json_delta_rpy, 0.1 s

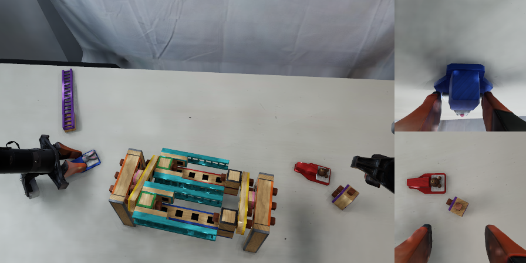R 262 -354 221, 43 -12 -90, -32 -95 -2, 44. L 371 327 21, 40 -60 -70, 83 56 -1, 35. Camera -7 -9 758, 55 3 -83, 5 -100 0

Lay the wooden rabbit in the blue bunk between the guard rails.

{"right": {"grip": 0.46}, "left": {"position": {"x": -0.3, "y": 0.1, "z": 0.4}, "grip": 0.35}}
